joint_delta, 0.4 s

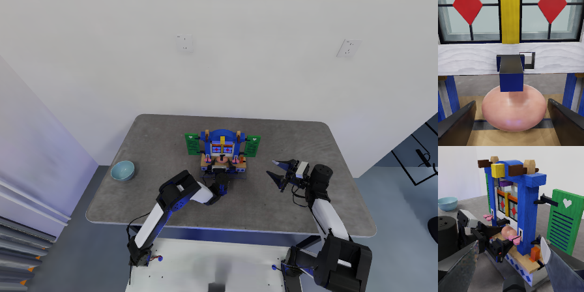R joints -14 70 37 17 -70 -15, 326 -214 243, 54 83 -13, 84 -55 -4, 60. L joints -48 133 65 65 -49 -2, 454 1 90, 100 2 -8, 2 -100 1, 69. Camera -105 -5 890, 64 3 -77, 5 -100 1

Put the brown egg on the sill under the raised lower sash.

R500500500500500500501 L492493485502492497501
